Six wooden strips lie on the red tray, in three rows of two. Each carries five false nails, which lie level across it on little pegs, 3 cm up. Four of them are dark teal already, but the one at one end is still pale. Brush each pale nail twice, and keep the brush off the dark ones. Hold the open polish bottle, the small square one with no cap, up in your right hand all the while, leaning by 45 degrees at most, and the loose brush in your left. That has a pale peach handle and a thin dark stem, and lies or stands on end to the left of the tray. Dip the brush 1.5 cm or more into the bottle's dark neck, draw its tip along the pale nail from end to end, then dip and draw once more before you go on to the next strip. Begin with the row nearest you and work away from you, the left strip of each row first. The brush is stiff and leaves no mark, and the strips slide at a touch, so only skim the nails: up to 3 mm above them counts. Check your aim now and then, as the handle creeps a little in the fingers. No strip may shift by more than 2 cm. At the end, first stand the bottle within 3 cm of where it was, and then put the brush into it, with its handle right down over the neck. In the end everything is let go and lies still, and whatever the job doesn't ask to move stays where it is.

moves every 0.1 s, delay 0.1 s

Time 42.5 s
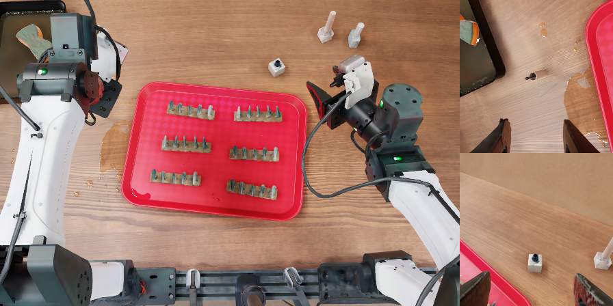C574 R546677340452532582585496552059 L436676334475589537585538464038

R482515530500490498500 L481515528482507511500
R481519529500490499500 L481519525481508511500
R481522528499490499500 L481520525482508510500
R481525526499490499500 L481523523482508509500
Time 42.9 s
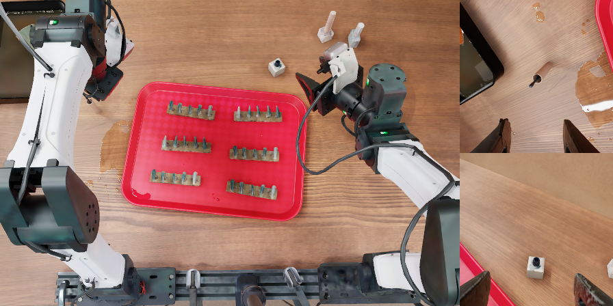C574 R542686350447536577581497558059 L432685340469594516578535448038

R482526525499491499500 L482525521482508509500
R485517517500492500500 L485516516488506507500
R486516515501493500500 L486516514490506506500
R486516515501493500500 L487515512490506505500
